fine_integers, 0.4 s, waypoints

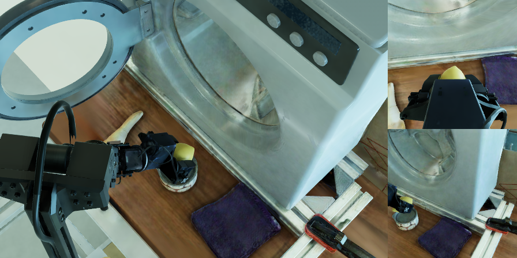R 241 103 73, 68 -12 -72, -12 -99 5, 38. Camera 27 -174 895, 29 32 -90, 75 -67 0
24095,10314,7327,28286,-1340,11272,3813

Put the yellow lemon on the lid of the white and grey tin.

23643,10157,5779,28289,-1040,11189,0
